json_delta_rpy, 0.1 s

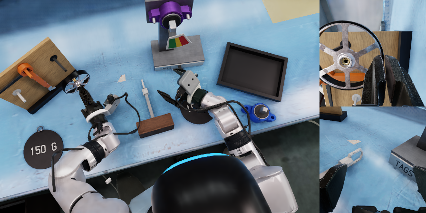R 343 -48 59, 71 65 -28, 68 -73 3, 82. L 372 221 65, 95 30 0, 0 1 -100, 3. Camera 80 40 720, 27 -6 -96, -23 -97 0

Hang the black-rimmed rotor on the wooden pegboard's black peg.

{"left": {"position": {"x": 2.5, "y": -1.6, "z": 0.6}, "rotation": {"roll": -1.1, "pitch": -0.5, "yaw": 1.2}, "grip": 0.00}}
